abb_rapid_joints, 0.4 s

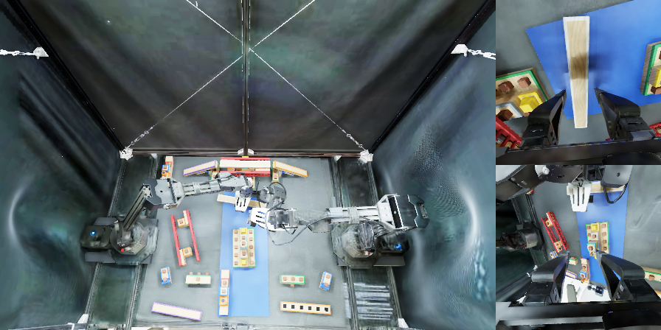R joints 1 -7 13 -14 55 107, 22 -39 240, 19 48 -86, -10 -86 -50, 45. L joints 21 36 -11 0 65 30, 178 14 23, 0 -1 -100, -99 17 0, 52. Camera -248 -11 1233, 45 0 -89, 1 -100 1
T_ROB_R: MoveAbsJ [1.3,-6.8,13.2,-14.1,54.9,106.6], vmax, fine, tool0;
T_ROB_R: g_MoveTo 45.1;
T_ROB_L: MoveAbsJ [21.0,35.5,-10.9,0.1,65.0,29.5], vmax, fine, tool0;
T_ROB_L: g_MoveTo 52.0;

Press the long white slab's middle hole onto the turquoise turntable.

T_ROB_R: g_MoveTo 45.4;
T_ROB_L: g_MoveTo 0.0;
